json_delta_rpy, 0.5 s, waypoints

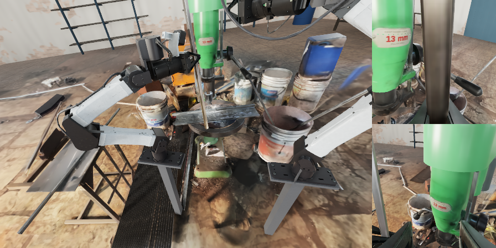R 168 -13 536, 75 65 -6, 66 -75 7, 43. L 186 121 400, 80 -60 -1, -60 -79 14, 13. Camera -418 -6 569, 75 25 -62, 23 -97 -12

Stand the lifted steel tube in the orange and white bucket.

{"right": {"position": {"x": -35.9, "y": 24.3, "z": 21.7}, "rotation": {"roll": 3.1, "pitch": 0.0, "yaw": 2.0}, "grip": 0.45}, "left": {"position": {"x": -19.9, "y": -43.9, "z": -45.3}, "rotation": {"roll": 4.3, "pitch": -2.8, "yaw": -5.0}, "grip": 0.00}}
